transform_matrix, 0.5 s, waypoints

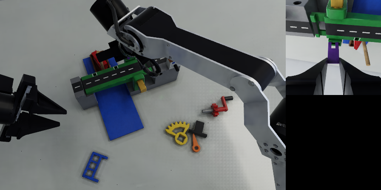R 479 -42 146, 56 0 -83, -16 98 -11, 23. L 302 145 185, -12 -77 -63, -34 63 -70, 36. Camera 109 2 636, 41 -9 -91, -22 -98 0
right matrix: -0.809 -0.162 0.565 0.479 -0.194 0.981 0.002 -0.042 -0.554 -0.108 -0.825 0.146; gripper: 0.023
left matrix: -0.933 -0.337 -0.125 0.302 -0.125 0.631 -0.766 0.145 0.336 -0.699 -0.631 0.185; gripper: 0.036

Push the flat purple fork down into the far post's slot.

right matrix: -0.768 -0.164 0.618 0.479 -0.204 0.979 0.006 -0.041 -0.606 -0.122 -0.786 0.140; gripper: 0.000
left matrix: -0.931 -0.339 -0.133 0.302 -0.120 0.631 -0.766 0.143 0.343 -0.698 -0.629 0.183; gripper: 0.038
